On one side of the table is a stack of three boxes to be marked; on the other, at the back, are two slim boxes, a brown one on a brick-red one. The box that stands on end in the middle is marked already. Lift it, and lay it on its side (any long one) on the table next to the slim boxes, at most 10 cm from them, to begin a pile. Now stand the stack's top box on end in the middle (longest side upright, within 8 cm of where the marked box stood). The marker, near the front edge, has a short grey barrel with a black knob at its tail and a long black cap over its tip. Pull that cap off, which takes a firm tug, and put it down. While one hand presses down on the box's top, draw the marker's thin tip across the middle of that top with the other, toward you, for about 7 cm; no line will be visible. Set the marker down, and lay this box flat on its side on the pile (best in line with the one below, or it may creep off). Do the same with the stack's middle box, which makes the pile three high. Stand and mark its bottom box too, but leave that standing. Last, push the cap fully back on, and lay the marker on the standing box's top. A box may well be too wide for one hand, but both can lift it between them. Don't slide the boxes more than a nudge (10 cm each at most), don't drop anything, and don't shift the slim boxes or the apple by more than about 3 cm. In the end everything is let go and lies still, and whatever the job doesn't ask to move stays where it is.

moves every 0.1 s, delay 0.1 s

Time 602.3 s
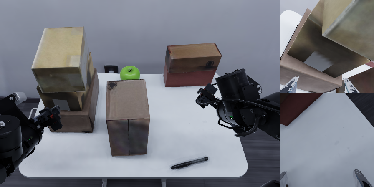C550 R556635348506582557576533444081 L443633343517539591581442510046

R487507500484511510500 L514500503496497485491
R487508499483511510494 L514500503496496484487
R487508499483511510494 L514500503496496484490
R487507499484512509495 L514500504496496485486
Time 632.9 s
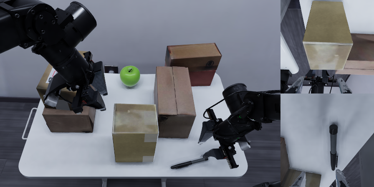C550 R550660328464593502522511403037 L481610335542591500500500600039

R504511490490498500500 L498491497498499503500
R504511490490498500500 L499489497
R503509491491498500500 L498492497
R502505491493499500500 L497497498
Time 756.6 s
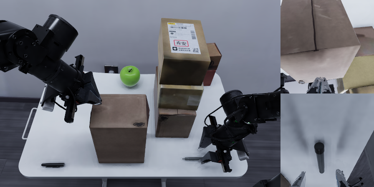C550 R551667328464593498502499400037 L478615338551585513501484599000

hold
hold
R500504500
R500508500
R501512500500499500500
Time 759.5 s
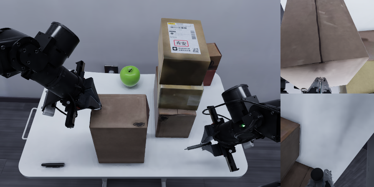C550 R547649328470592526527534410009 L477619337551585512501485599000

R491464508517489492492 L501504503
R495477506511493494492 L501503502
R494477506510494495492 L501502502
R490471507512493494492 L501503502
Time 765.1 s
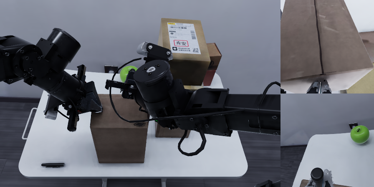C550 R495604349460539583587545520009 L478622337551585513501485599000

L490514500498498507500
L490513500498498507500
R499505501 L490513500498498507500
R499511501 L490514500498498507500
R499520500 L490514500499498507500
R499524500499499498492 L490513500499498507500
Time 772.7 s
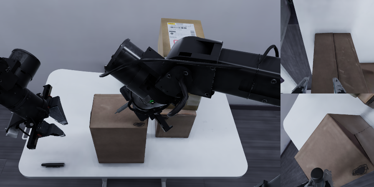C550 R498609333477586546553551432009 L451637328543590505499496600031

R503501502485513508492 L484526495499501500506
R503501502485513508492 L484527494499501501506
R503500502485514508492 L485527494
R502500502485514508492 L484528494499501501500
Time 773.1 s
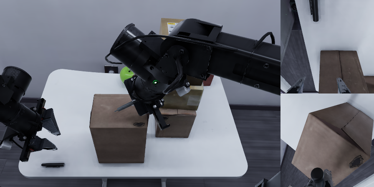C550 R499610334476592531537539415009 L444648324541591502498498600038

R503501501484514508492 L484528495498501501500
R502501501485513507492 L485528495498501502500
R502500501486512506492 L487525496
R501499501490509505492 L490518498500502502500
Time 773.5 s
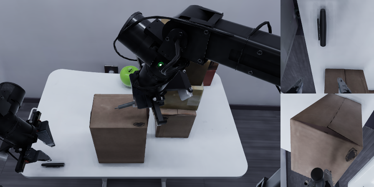C550 R500610334473595518523524406009 L440657322540592499498501600038

R501499502491508505492 L493515499
R500499502491508505492 L494515499
R500499502491507504492 L495514498499500501500
R500498502494505503492 L497509499
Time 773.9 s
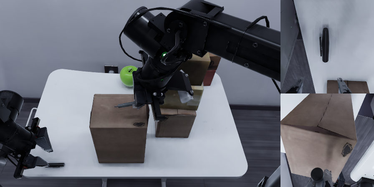C550 R500611334469595508513513402008 L438662321539592499499502600038

R500499502495505503492 L498508500
R500499502494506503492 L499508500
R500499502494506503492 L499509500
R501498502494506503492 L499509500
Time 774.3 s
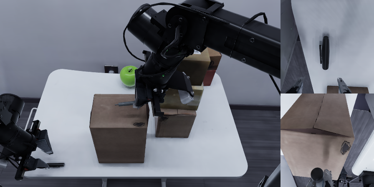C550 R500611334467594501507504400009 L437665321538592499499502600038

R501498502495505503492 L500508499
R500499502496505503492 L500507499
R500499501498504502492 L500504499
L499502500
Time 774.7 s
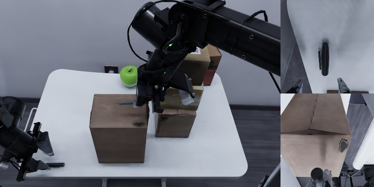C550 R501611334465593498503499400009 L437667321538592499499502600038

R500499502
R499498503
R499498503
R500498502
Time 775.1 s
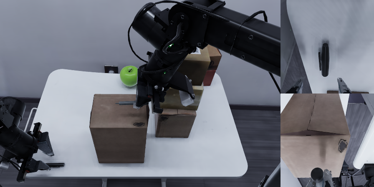C550 R501611334465593498502498400009 L437667321538592499499502600038

R500498502
R500498502
R500498502
R500498502
R500498501
hold
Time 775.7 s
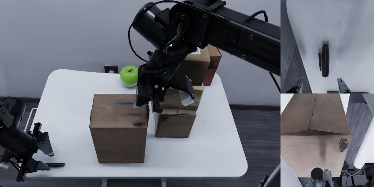C550 R501611334464593498501499400009 L437667321538592498499502600038

hold
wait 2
L501503500
L501506501
L500507502
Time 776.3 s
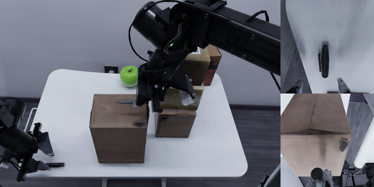C550 R501611334464593499501499400009 L437669321538592498499502600038

L500507502
L501507501
L501507501
L500507501
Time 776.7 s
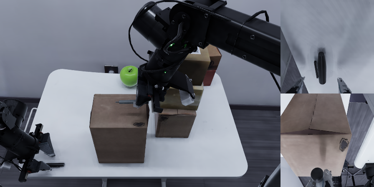C550 R501611334464593499501499400009 L437671322538592498499502600038

L500507500
L501507500
L501506499
L500506500
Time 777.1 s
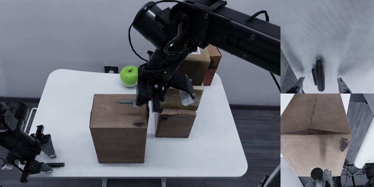C550 R501611334464593499501499400009 L437673322538592499499502600038

L500506499
L500506499
L501506499
L500500500
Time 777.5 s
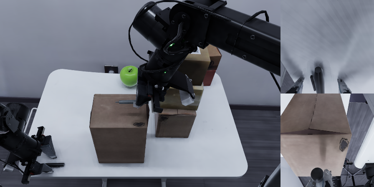C550 R501611334464593499501499400009 L437675322539592499499502600038

L500500500500500500500
L500500499
hold
L500500499500500500463
L500500498500500500463
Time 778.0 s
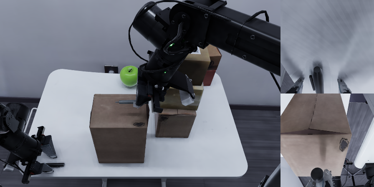C550 R501611334464593499501499400009 L437675322539592499499502600024

L500500498500500500477
L500500499499500500489
L500500499500500500489
L500500499500500500489
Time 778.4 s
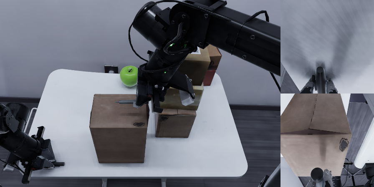C550 R501611334464593499501499400009 L437674323539592499499502600012

L501494498
L501488498
L502477499
L504470499
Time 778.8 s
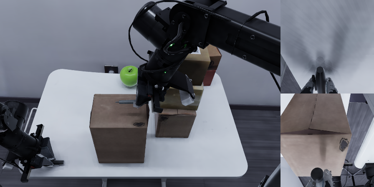C550 R501611334464593499501499400009 L437670323539592500499500600012

R499500500 L509466500
L513465500497500499490
R500500501500500501492 L514466501497499499490
R500501501 L514466501497499499490
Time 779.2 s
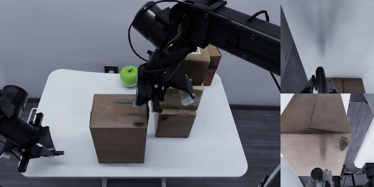C550 R500610334464593499501499400009 L441657326539592500500500600012

L514465501497498499490
R499501499499499501492 L515465502498498498490
L515465502498499498490
R500501499499500502492 L516465502
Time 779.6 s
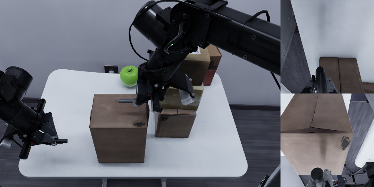C550 R500610335463593499501499400009 L446644328540592499500501600012

R500502499 L517465502
L517465502498498499490
R499501499 L517465502498498499490
R499501499499499502492 L516466502
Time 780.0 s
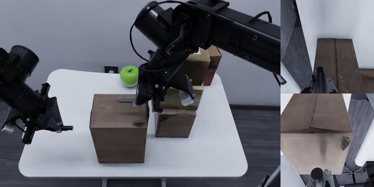C550 R500610335462592499500499400009 L453628331541591499500501600012

L516467502
L517468502498499499490
L516471501
L511480500
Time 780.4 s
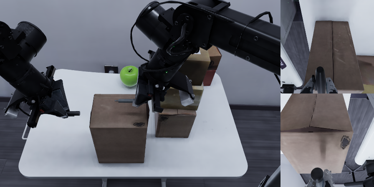C550 R500610335460592499501499400009 L459618333541591499500501600012

L511486499
L512489499
L513489499
L511491500
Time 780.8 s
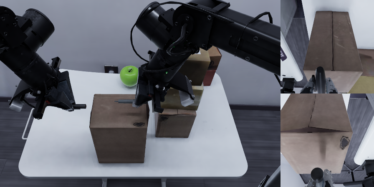C550 R500611335460592498501499400009 L464613333541591498500502600012

L509493500
L506495500
L506497499
L507498499
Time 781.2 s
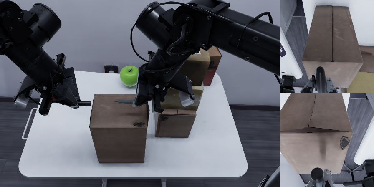C550 R500611335460592498501499400009 L466611333541591498500502600012

L508499500
L508499501
L506498501
L504498501
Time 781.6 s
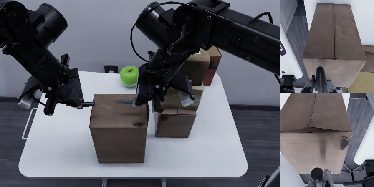C550 R500611335460592498501499400009 L468611333541591498500503600012

L502498501
L501499501
L501499501
L501498501
L501499501
L501499501
L501498501
L501498501
L501499501
hold
L501499501
L501499501
L501499501
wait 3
L505499501500499497490
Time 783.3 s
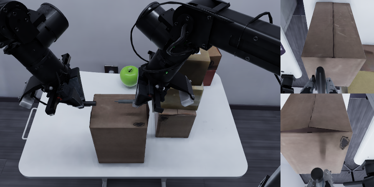C550 R500611335460592498501499400009 L468611333541591498499502600012

L508499502500500496490
L509499502500500496490
L508501500500500497490
L508501499
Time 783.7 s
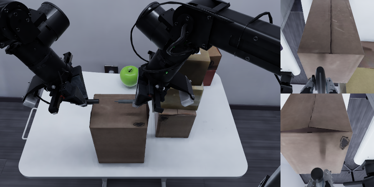C550 R500611335460592498501499400009 L471611335544590500498501600012

L508501499
L509500499
L509500499
L511499500
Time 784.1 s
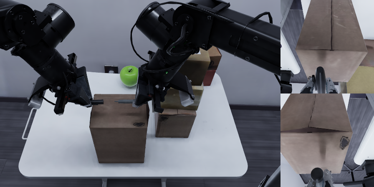C550 R500611335460592498501499400009 L474611334545589499499502600012

L511499500
L513500500
L516500500
R498499500 L513499500
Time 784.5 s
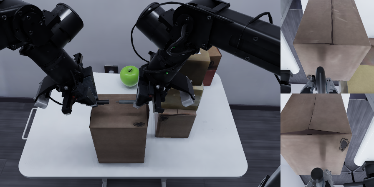C550 R501611335462592498501499400008 L477612335543590499498501600012

R496498500 L512498500
R496498500 L512498500
R497498500 L513498500
R498499500 L511498500
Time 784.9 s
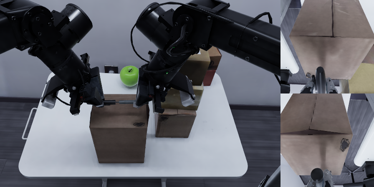C550 R501611335461592499501499400009 L481612335543590500498501600012

R498499500 L510498500
R498498500 L511498500
R498498499 L512498500
R498499499 L508498500
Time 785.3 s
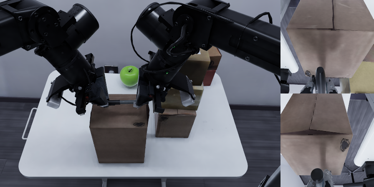C550 R501611335461592498502499400008 L483612335543590499498501600012

R498499500 L505498500
R498499500 L504498500
R498499499 L503499500
L503499500
L503499500
L503499500
L503499500
L502499500
L502499500
L502499500
L502499500
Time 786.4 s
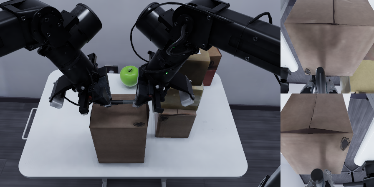C550 R500611335460592498501499400008 L485611335544590499499501600012

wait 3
R494497497499499504492 L508496498498502495490
R487494495498497508492 L514492495497503492490
R481490492497496511492 L520488492496505488490
R474486490496494515492 L525484490496506485490
R470483489495493517492 L530481489496507482490
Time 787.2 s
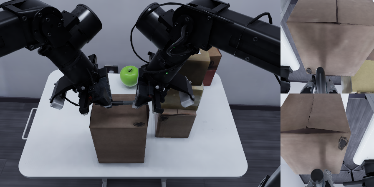C550 R500611334460592497501497400009 L485612334545589497499504600012

R465481488495492520492 L535478487495508479490
R463479488495491521492 L537476487496509478490
R461477488496490522492 L539474487496510477490
R461477488496491522492 L538474488496510477490
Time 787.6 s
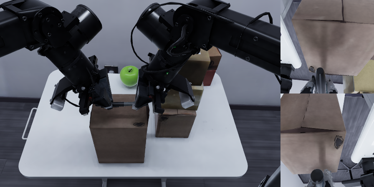C550 R500611333459591494501494400009 L485611333546589495499507600012

R461477489497491522492 L538474489497510477490
R461477490497491522492 L538474490498509477490
R461477490498491522492 L538474490498509477490
R468482494499493517492 L530480494499507482490
R476488498501495513492 L522486498501505487490
R483492501502496509492 L515490501503504492490
R489494504503498506492 L509493504504502495490
R492496505504499504492 L506495505504501497490
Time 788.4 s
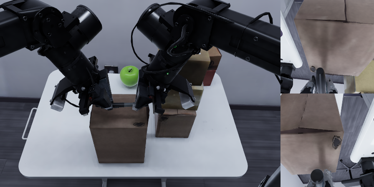C550 R500611333459591494501494400009 L485611333546588495499507600012

R496498506504499501492 L502497506505501499490
R500500506504500500492 L499499506504500501490
R502501506504500498492 L497501506504500503490
R505502506504501497492 L494502506504499504490
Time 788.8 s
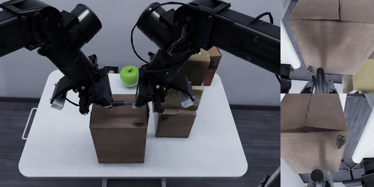C550 R500610334459591497501497400009 L485611334546589497499504600012

R507503505503501496492 L492503505503499505490
R510505505503502494492 L490505505503498506490
R512506505503502493492 L488506505503498507490
R513506505503502493492 L487506505503498507490
